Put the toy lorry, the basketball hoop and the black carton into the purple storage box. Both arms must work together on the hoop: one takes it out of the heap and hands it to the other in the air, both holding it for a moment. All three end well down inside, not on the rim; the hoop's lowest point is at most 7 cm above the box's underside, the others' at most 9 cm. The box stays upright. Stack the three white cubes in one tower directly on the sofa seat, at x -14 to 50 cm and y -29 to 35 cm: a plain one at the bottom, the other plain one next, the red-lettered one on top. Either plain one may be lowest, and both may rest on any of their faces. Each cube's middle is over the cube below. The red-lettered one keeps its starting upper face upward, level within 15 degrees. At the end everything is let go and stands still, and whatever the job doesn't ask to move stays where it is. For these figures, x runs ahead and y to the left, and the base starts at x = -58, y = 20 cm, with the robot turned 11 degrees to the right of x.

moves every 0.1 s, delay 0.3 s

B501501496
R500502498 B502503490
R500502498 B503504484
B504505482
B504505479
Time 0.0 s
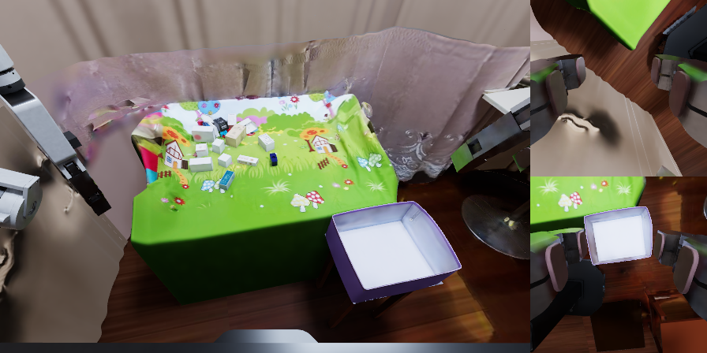C548 R602577331497596528600503501101e658481240 L391624345502600493575494435102e364581316 E500548

B504505477
B504505477
B505505477
B505505476
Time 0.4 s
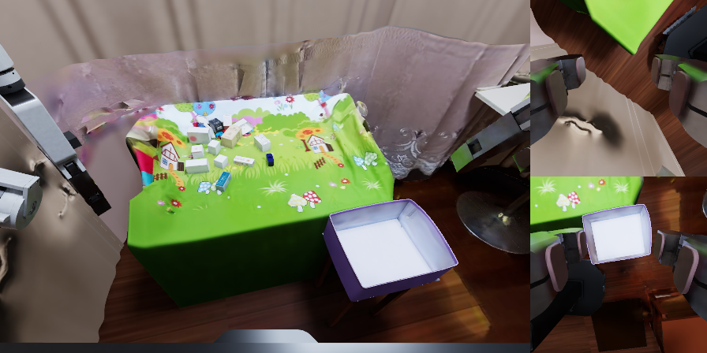C548 R602577330498596528600503500101e658481239 L392624346502600493575494434102e364581317 E500548

B505506477
B504506477
B504506477
B504505476
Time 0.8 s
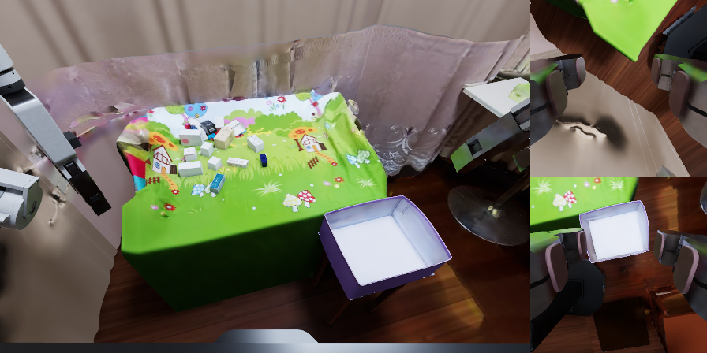C548 R602577330498596528600503500101e658481239 L392624346502600493575494434102e364581317 E500548

B505505476
B505505476
B505506476
B504506476
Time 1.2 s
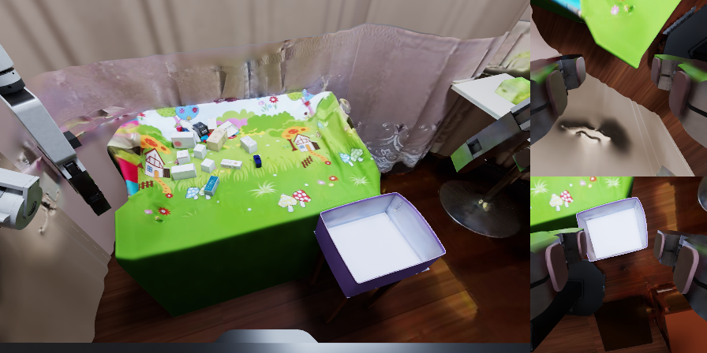C548 R602576329498596528600503500101e658480239 L392623345502600493575494434102e364580316 E500548

B504506477
B504506477
B505505477
B505505477
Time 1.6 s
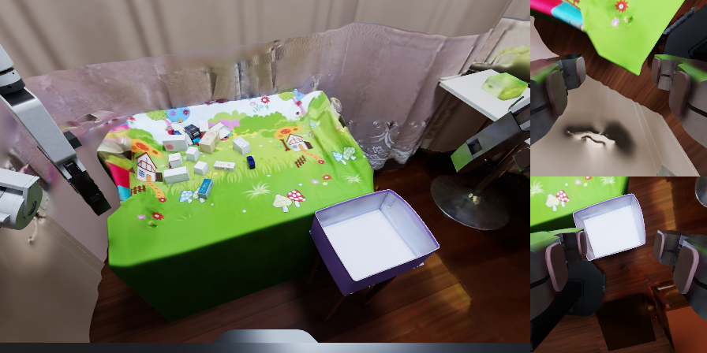C548 R602576329498596528600503499101e658480238 L392623346502600493575494434102e364580317 E500548

B505505477
B504506476
B504506476
B504506476
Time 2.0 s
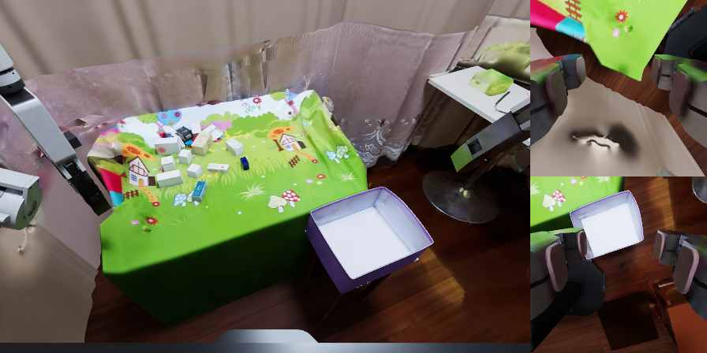C549 R606580331498596528600503497101e660484238 L396627352502600493573494432102e368584324 E500548

B505506476
B505506476
B505506477
B504505477
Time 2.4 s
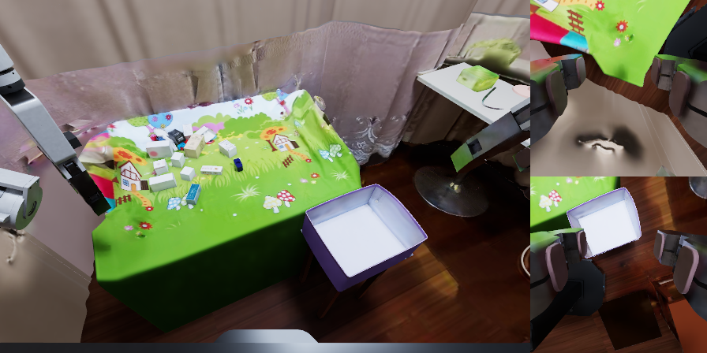C549 R606580331498596528600503497101e660484239 L396627352502600493573494432102e368584324 E500548

B504505477
B504505477
B504506476
B504506476
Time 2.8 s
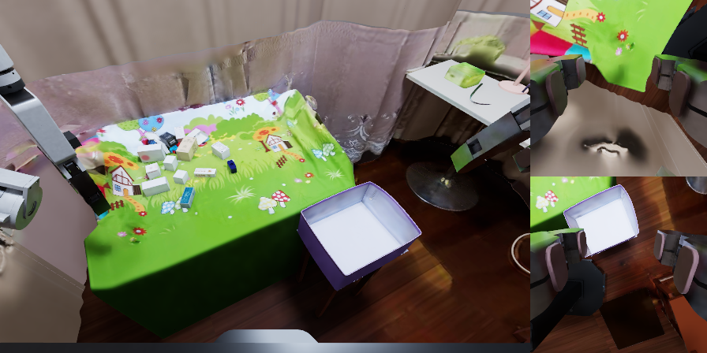C548 R602578327498596528600503497101e656482236 L392625349502600493573494432102e364582321 E500548

B504506476
B505506476
B505506477
B505506477
